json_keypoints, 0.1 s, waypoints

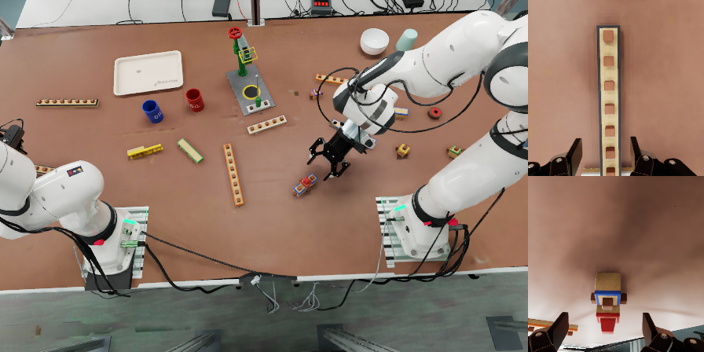R 159 -191 63, -43 56 -70, -79 -61 0, 80. L 259 875 83, -1 7 -100, -98 21 3, 55. Camera -257 11 1030, 39 -1 -92, -5 -100 -1
{"right": {"points": [211.0, -258.7, 147.6, 199.0, -160.6, 63.1, 119.2, -221.4, 63.3]}, "left": {"points": [260.1, 866.5, 202.9, 222.1, 882.5, 84.2, 295.3, 866.9, 82.3]}}

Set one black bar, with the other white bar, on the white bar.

{"right": {"points": [210.0, -258.1, 148.9, 198.6, -160.9, 63.5, 119.2, -221.3, 63.5]}, "left": {"points": [255.4, 869.2, 197.0, 220.0, 884.3, 77.3, 293.3, 869.5, 77.1]}}
